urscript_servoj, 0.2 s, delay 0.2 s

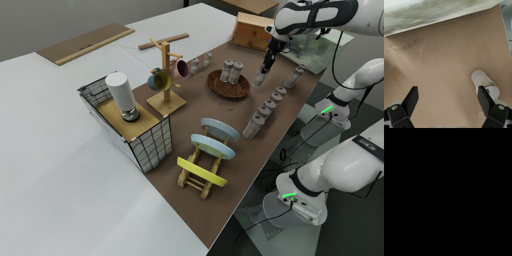R joints -12 -29 6 -133 2 104 107, 395 -408 243, 0 0 -100, -92 39 0, 87. L joints -17 4 -21 -111 1 114 -61, 468 61 162, -1 1 -100, 41 -91 -2, 57. Camera 298 928 619, 32 -49 -81, -74 -66 11
servoj([-0.2107, -0.5129, 0.1093, -2.3282, 0.0406, 1.8089, 1.8615]) # right
rq_move(1) # right
servoj([-0.2973, 0.0745, -0.3658, -1.9327, 0.0254, 1.9813, -1.0686]) # left
rq_move(89) # left

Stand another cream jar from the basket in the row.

servoj([-0.3532, 0.0011, -0.4039, -2.0188, -0.0149, 2.0206, -1.6437]) # left
rq_move(205) # left
